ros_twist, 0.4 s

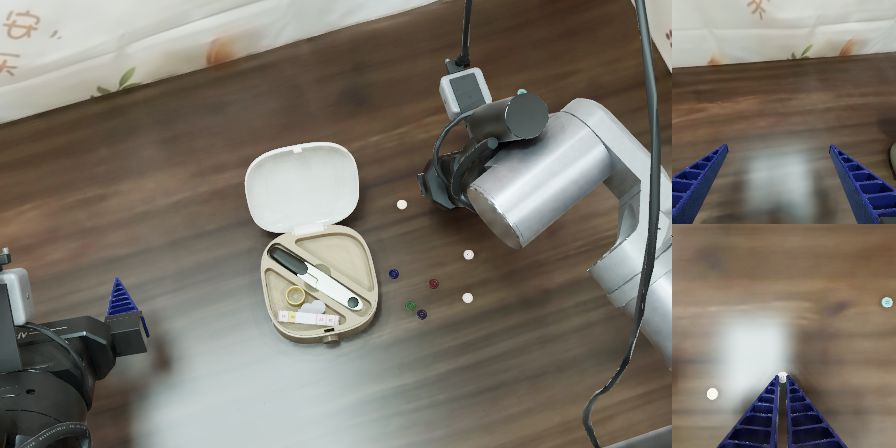R 478 -215 12, 47 0 -88, 0 -100 0, 9. L 439 218 115, 81 -13 -57, -14 -99 2, 103. Camera 153 38 881, 34 -11 -94, -31 -95 0

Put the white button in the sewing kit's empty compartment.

right_twist: {linear: {x: -0.022, y: 0.046, z: 0.041}, angular: {x: -0.01, y: 0.01, z: 0.09}}
right_gripper: {position: 0.003}
left_twist: {linear: {x: 0.000, y: 0.000, z: 0.000}, angular: {x: 0.00, y: 0.00, z: 0.00}}
left_gripper: {position: 0.103}
